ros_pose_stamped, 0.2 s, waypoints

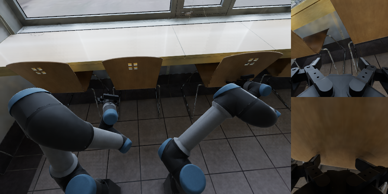R 689 -825 -195, 86 11 -50, 13 -99 1, 85. L 548 196 -138, 86 25 -44, 7 -92 -38, 85. Camera -90 -42 600, 65 -4 -76, -8 -100 -2
right_pose: {position: {x: 0.6888, y: -0.8248, z: -0.1949}, orientation: {x: -0.863, y: -0.059, z: -0.500, w: 0.030}}
right_gripper: {position: 0.0849}
left_pose: {position: {x: 0.5479, y: 0.1958, z: -0.1382}, orientation: {x: -0.846, y: 0.069, z: -0.494, w: 0.186}}
left_gripper: {position: 0.0850}

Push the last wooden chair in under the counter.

right_pose: {position: {x: 0.7358, y: -0.8256, z: -0.1946}, orientation: {x: -0.863, y: -0.061, z: -0.500, w: 0.030}}
left_pose: {position: {x: 0.5477, y: 0.1959, z: -0.1382}, orientation: {x: -0.847, y: 0.070, z: -0.493, w: 0.185}}
